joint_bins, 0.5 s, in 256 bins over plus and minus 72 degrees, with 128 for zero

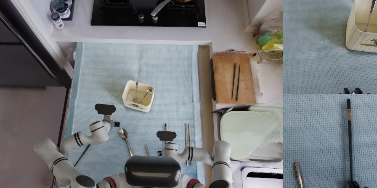R joints 39 112 -150 -100 -147 -88 267, 191 -86 14, 8 0 -100, -2 -100 0, 4. L joints -32 -83 125 114 138 83 -237, 339 201 127, 34 -4 -94, -14 -99 0, 16. Camera 37 22 1385, 35 2 -94, 3 -100 -1

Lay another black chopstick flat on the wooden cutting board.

132 103 150 109 144 118 119 0 128 128 128 128 128 128 128 60
